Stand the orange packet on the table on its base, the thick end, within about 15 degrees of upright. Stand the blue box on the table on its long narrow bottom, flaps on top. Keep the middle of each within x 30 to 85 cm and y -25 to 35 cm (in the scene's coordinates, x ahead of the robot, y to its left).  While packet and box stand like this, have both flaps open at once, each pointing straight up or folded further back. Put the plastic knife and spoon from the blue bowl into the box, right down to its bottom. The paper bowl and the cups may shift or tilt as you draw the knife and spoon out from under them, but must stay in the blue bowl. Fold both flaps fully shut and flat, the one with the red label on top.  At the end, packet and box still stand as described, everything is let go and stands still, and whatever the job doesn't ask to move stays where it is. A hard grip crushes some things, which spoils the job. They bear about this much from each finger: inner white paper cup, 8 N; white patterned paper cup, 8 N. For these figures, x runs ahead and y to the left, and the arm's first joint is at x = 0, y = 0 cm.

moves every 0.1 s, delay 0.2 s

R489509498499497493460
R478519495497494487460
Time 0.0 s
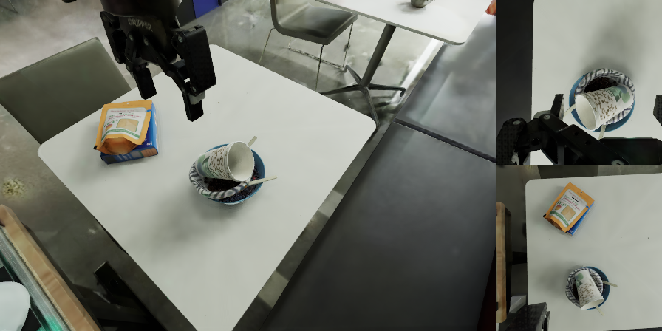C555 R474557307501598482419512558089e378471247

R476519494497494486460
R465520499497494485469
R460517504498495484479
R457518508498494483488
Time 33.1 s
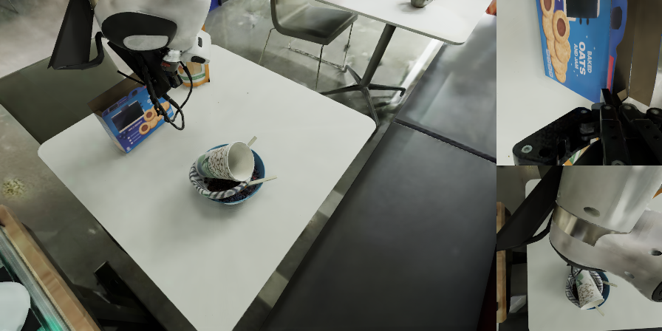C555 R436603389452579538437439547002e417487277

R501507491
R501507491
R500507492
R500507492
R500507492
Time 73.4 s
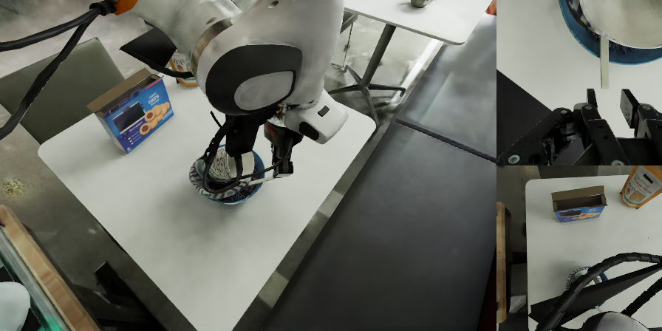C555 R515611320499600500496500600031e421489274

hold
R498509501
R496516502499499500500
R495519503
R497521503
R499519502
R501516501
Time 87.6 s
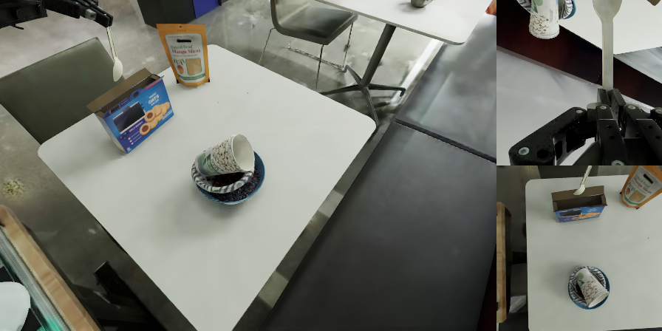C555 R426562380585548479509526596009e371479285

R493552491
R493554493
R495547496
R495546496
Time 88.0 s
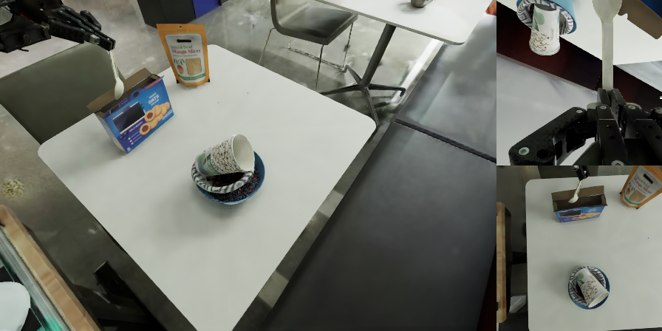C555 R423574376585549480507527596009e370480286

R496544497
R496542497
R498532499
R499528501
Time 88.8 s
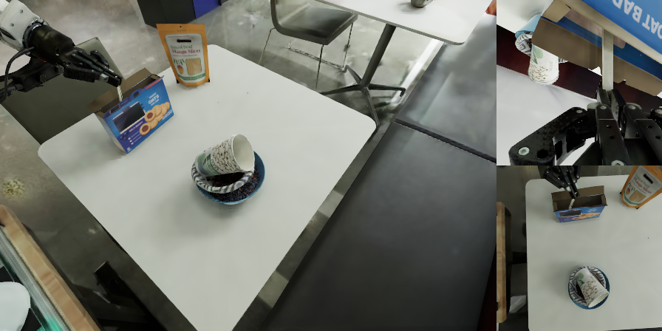C555 R420593372585549480507527596009e367484292

R501518502
R501517503
R501517502
R501517502
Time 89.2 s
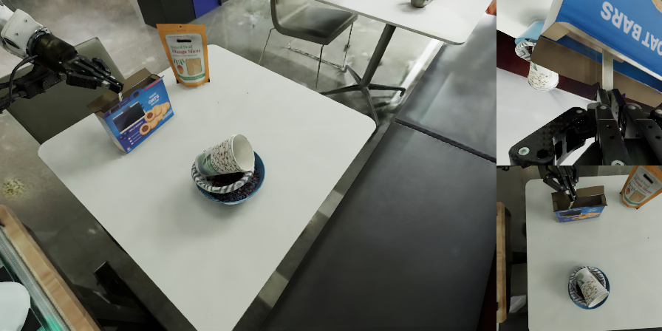C555 R419597371585549480507527596009e367485294

R501515503
R502512504
R502509504
R502508505
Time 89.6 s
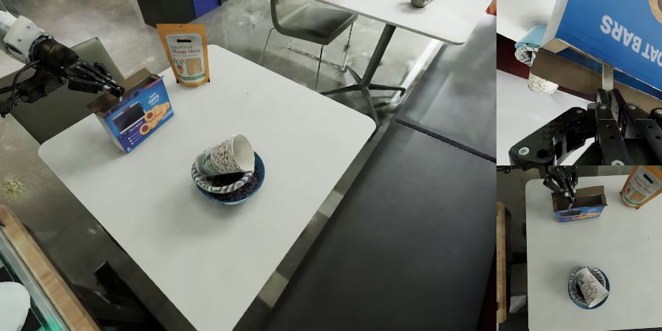C555 R419599370585549480507527596009e366485295

R502507505
R502506505
R502504504
R501502505
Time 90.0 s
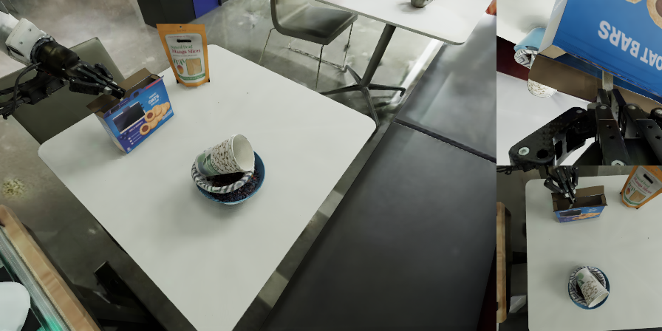C555 R419601370585550480508526596009e366486296

R501500505
R500499504
R500498502
hold
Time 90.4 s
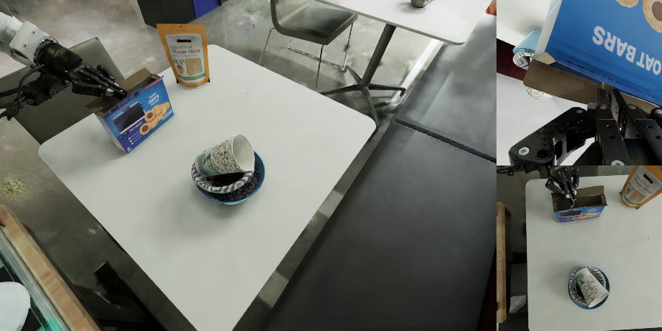C555 R419602371585549480508525596009e366487297

hold
hold
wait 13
R500499500500500500540
R500499500500500500540
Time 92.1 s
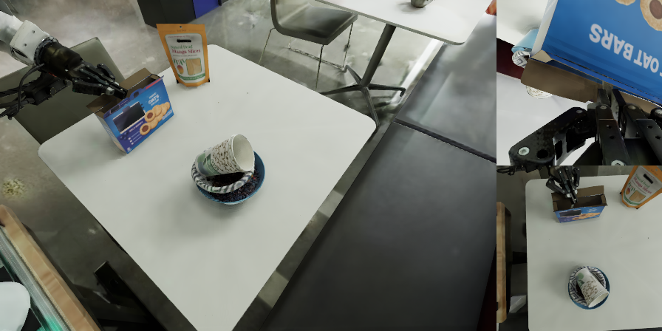C555 R419602371585549480508525596009e366487297

R500494500500500500540
R500488500500500500540
R500472500500500500540
R499457500500499500540
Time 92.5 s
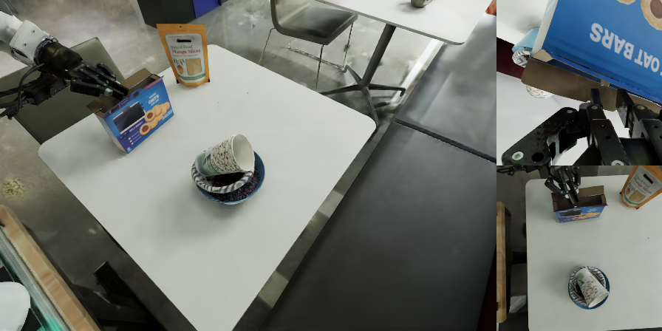C555 R420601371585549480508525596027e366486296

R497459502498495507540
R494467504496490514539
R493478503494487519530
R493489501493485522521
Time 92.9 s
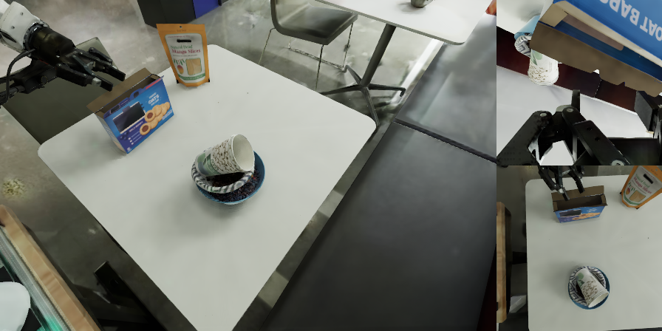C555 R420591373585549481506527596063e368483292

R493497500492485524512
R492501501492485525500
R492504502492485525500
R492505503492484524500
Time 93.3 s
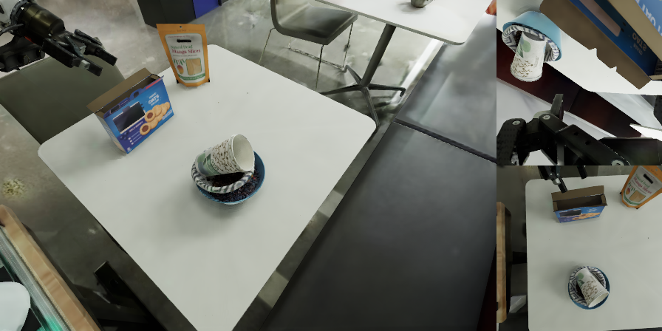C555 R419586375577562488487534593089e373478283

R492508504492484524500
R493510504492484523500
R494512504492484523500
R496513505492484523500
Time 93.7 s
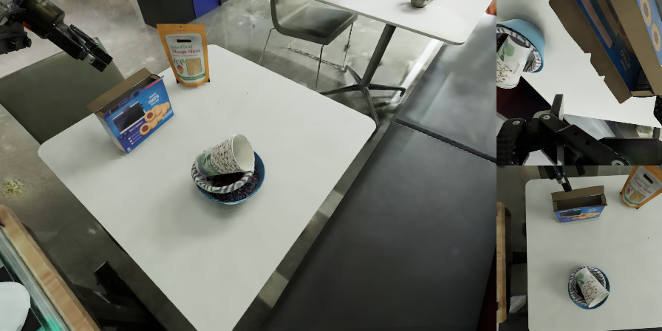C555 R418586376563577492465538586089e376476277

R497515505492485523500
R499516505492485523500
R500516506493485521500
R502516508494487519500
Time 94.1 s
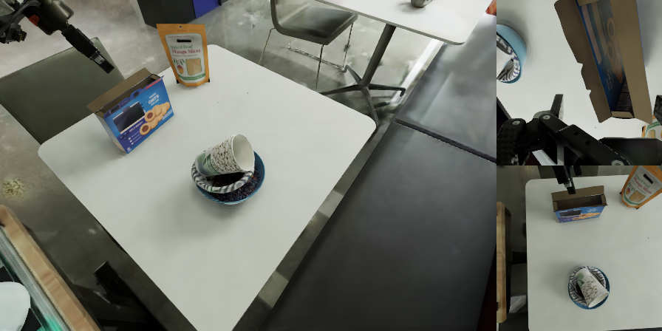C555 R416589376547588492444537574089e378475276

R502514509495489515500
R503514510496492513500
R503515511496493511500
R503515511496494511500
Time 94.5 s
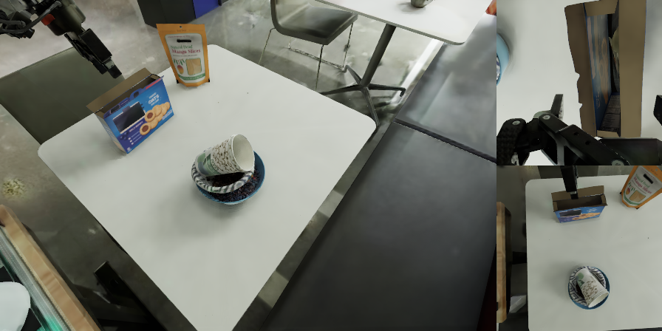C555 R416593375531595489427531561089e380476277

R504515511496494510500
R504513511497496508500
R504509510498498505500
R503506509499500503500
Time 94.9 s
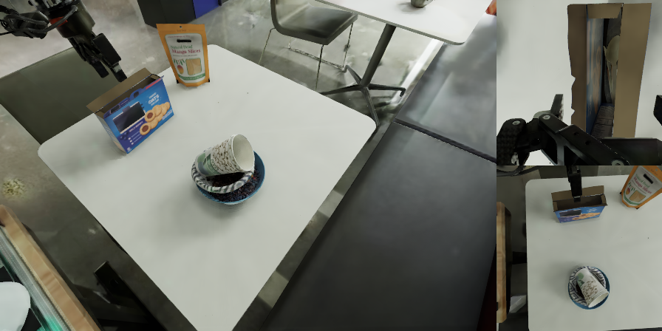C555 R416595375523596487421527555089e381476279

R502504509
R501503508
R501503508
R502503506
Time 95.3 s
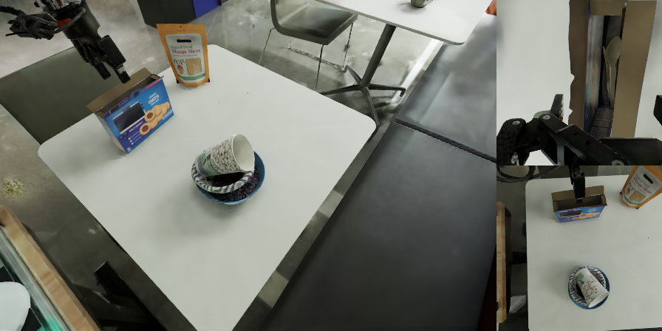C555 R417597376522597487419526552089e381477281

R503503504
R503502502
hold
hold
